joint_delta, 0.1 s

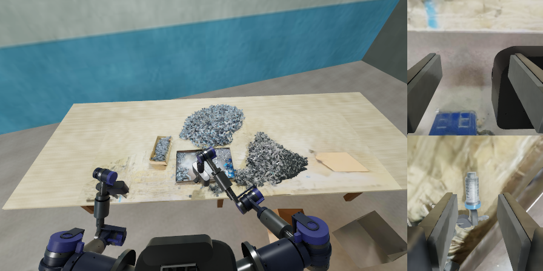R joints 148 -98 -103 -54 9 110 -90, 516 -57 60, 1 0 -100, 84 54 1, 28. L joints 58 83 -92 -109 -12 139 -20, 423 460 124, 3 -2 -100, 0 -100 2, 49. Camera -100 -60 1252, 67 -2 -75, -6 -100 -2

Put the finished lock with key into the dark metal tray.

R484504489499506480506499 L500500500500500500500499
